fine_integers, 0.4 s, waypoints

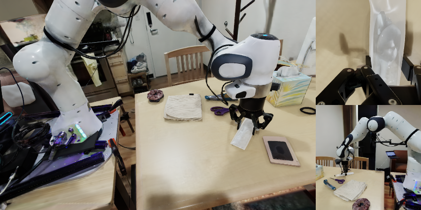R 653 -199 12, 0 1 -100, 61 -79 -1, 50. Camera 304 -603 471, 6 84 -53, 97 -17 -17
65305,-19890,1163,-29660,-10169,29,4969

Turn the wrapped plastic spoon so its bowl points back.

65423,-19984,7098,-29653,-10280,98,986
